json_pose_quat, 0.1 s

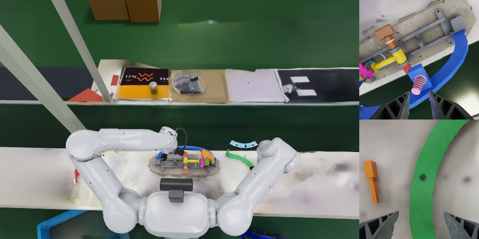R 275 -472 46, -25 -6 -97, -5 100 -5, 44. L 331 37 292, 24 -10 -97, 45 90 2, 19. Camera -124 -32 1317, 53 4 -85, 3 -100 -2
{"right": {"position": [0.275, -0.472, 0.046], "rotation": [0.126, 0.024, -0.991, 0.026], "gripper": 0.044}, "left": {"position": [0.331, 0.037, 0.292], "rotation": [0.128, 0.228, 0.965, -0.019], "gripper": 0.019}}

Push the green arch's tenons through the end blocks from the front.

{"right": {"position": [0.275, -0.472, 0.040], "rotation": [0.125, 0.024, -0.992, 0.026], "gripper": 0.045}}
